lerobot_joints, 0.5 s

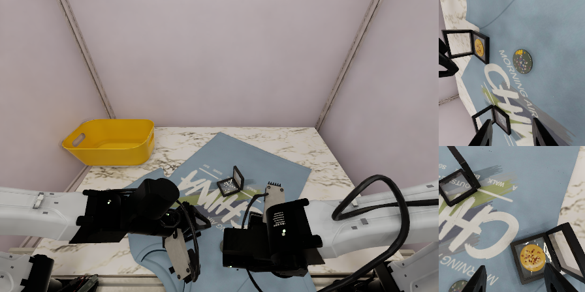R joints 85 98 67 -63 43 99, 142 -132 101, 68 -12 -72, -21 -98 -3, 56. L joints -69 81 40 0 5 93, 130 41 91, 20 -70 -68, -20 65 -73, 40. Camera -86 -1 561, 77 -1 -64, 0 -100 1
{"right_j1.pos": 85.1, "right_j2.pos": 98.1, "right_j3.pos": 66.5, "right_j4.pos": -63.0, "right_j5.pos": 43.3, "right_j6.pos": 99.1, "right_grip.pos": 60, "left_j1.pos": -68.7, "left_j2.pos": 81.4, "left_j3.pos": 39.6, "left_j4.pos": -0.4, "left_j5.pos": 5.4, "left_j6.pos": 93.0, "left_grip.pos": 42}

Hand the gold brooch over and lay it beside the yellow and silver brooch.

{"right_j1.pos": 85.7, "right_j2.pos": 105.1, "right_j3.pos": 68.3, "right_j4.pos": -69.5, "right_j5.pos": 43.2, "right_j6.pos": 112.8, "right_grip.pos": 61, "left_j1.pos": -52.6, "left_j2.pos": 77.9, "left_j3.pos": 48.6, "left_j4.pos": -11.8, "left_j5.pos": 22.6, "left_j6.pos": 107.6, "left_grip.pos": 36}
